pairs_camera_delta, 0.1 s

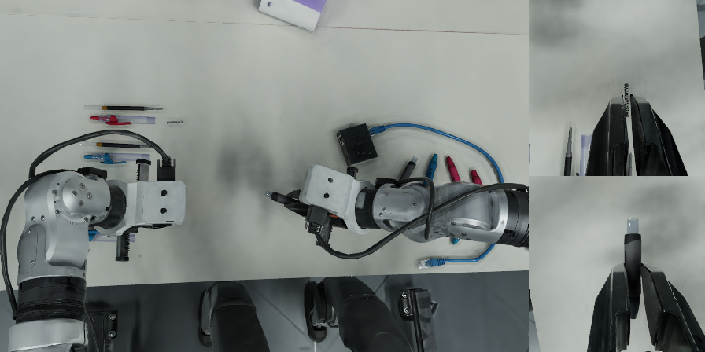R 39 35 663, -76 -4 65, 26 -93 25, 10. L -122 54 643, 50 18 85, 2 98 -22, 4. Camera 701, 14 -20 -97

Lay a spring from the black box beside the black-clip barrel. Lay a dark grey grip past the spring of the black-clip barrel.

R: position x=-45 y=-9 z=-4 rotation rx=+1.9 ry=+3.5 rz=-8.1 grip=-10 | L: position x=-17 y=+9 z=-2 rotation rx=+0.1 ry=+0.4 rz=+0.3 grip=-4
